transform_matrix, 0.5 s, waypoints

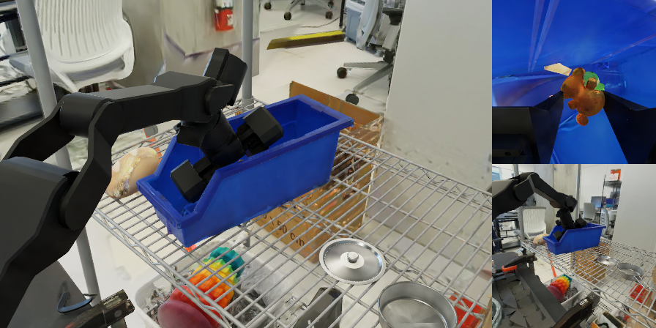R 563 292 63, 53 24 -82, 85 -22 48, 42. Camera 150 -241 509, 53 66 -54, 78 -63 0
matrix: 0.063 0.848 0.525 0.563 0.945 -0.221 0.242 0.292 0.321 0.481 -0.816 0.063; gripper: 0.042

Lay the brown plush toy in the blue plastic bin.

matrix: 0.063 0.848 0.526 0.563 0.945 -0.221 0.242 0.292 0.321 0.481 -0.816 0.063; gripper: 0.067
